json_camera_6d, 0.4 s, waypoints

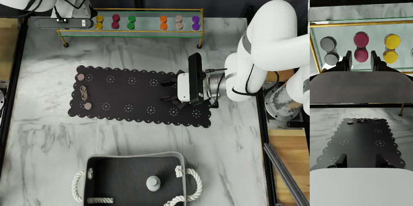R 31 -41 1011, -94 10 33, 2 -94 34, 51. L -267 -294 1039, 1 33 94, 100 5 -3, 38. Camera 978, -1 -34 -94
{"right": {"position": [0.031, -0.041, 1.011], "rotation": [-0.348, -0.324, -0.879, 0.018, -0.940, 0.340], "gripper": 0.051}, "left": {"position": [-0.267, -0.294, 1.039], "rotation": [0.055, -0.941, 0.334, 0.998, 0.048, -0.029], "gripper": 0.038}}

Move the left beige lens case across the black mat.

{"right": {"position": [0.030, -0.041, 1.011], "rotation": [-0.348, -0.325, -0.879, 0.019, -0.940, 0.340], "gripper": 0.052}, "left": {"position": [-0.268, -0.294, 1.001], "rotation": [0.055, -0.940, 0.335, 0.998, 0.051, -0.020], "gripper": 0.040}}
